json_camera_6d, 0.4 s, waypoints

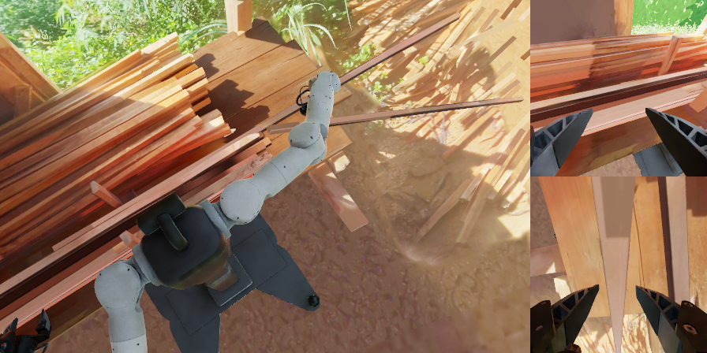R 217 -240 1628, -2 39 92, -39 -85 35, 57. L -749 452 1212, -25 -55 80, 95 -28 11, 80. Camera 1563, 0 -32 -95
{"right": {"position": [0.217, -0.240, 1.628], "rotation": [-0.922, 0.348, -0.169, -0.386, -0.852, 0.355], "gripper": 0.057}, "left": {"position": [-0.749, 0.452, 1.212], "rotation": [-0.164, -0.790, -0.591, 0.953, -0.281, 0.111], "gripper": 0.080}}

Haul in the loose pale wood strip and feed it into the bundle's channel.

{"right": {"position": [0.208, -0.225, 1.648], "rotation": [-0.923, 0.346, -0.169, -0.385, -0.852, 0.355], "gripper": 0.056}, "left": {"position": [-0.749, 0.452, 1.212], "rotation": [-0.163, -0.790, -0.591, 0.954, -0.280, 0.111], "gripper": 0.080}}
